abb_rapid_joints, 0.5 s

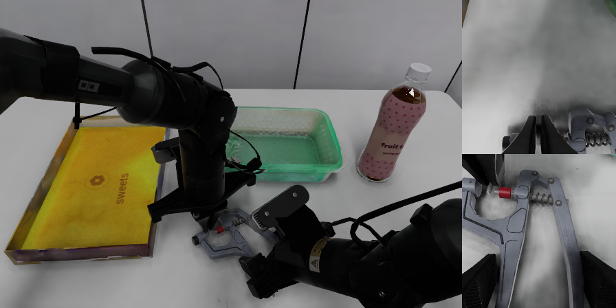R joints 47 111 -29 11 -30 -4, 262 -52 14, 52 45 -73, 64 -77 -1, 67. L joints -42 123 -85 2 56 -71, 307 40 21, -2 1 -100, 47 -88 -2, 3. Camera 15 2 445, 73 0 -68, 1 -100 1
T_ROB_R: MoveAbsJ [47.4,110.7,-28.9,11.2,-29.5,-4.3], vmax, fine, tool0;
T_ROB_R: g_MoveTo 66.6;
T_ROB_L: MoveAbsJ [-42.1,123.3,-84.5,2.0,55.8,-70.6], vmax, fine, tool0;
T_ROB_L: g_MoveTo 2.7;

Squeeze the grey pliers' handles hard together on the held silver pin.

T_ROB_R: MoveAbsJ [50.7,110.4,-28.4,19.6,-30.9,-7.4], vmax, fine, tool0;
T_ROB_R: g_MoveTo 54.2;
T_ROB_L: g_MoveTo 0.0;
